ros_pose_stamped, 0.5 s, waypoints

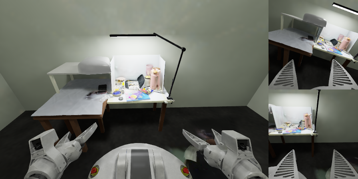R 202 -265 148, 93 -1 -38, 0 -100 1, 119. L 207 266 157, 94 2 -35, 14 -94 31, 119. Base. Camera -127 24 567, 86 1 -51, 0 -100 -1
right_pose: {position: {x: 0.2017, y: -0.2649, z: 0.1478}, orientation: {x: 0.829, y: 0.003, z: 0.559, w: 0.006}}
right_gripper: {position: 0.1187}
left_pose: {position: {x: 0.2075, y: 0.2659, z: 0.1572}, orientation: {x: 0.809, y: 0.145, z: 0.562, w: 0.089}}
left_gripper: {position: 0.1192}
base: {forward: 0.0000, left: 0.0000, turn_left: 0.000}

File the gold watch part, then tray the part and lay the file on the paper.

left_pose: {position: {x: 0.2074, y: 0.2658, z: 0.1570}, orientation: {x: 0.810, y: 0.145, z: 0.562, w: 0.089}}
base: {forward: 0.0249, left: -0.0008, turn_left: 0.000}
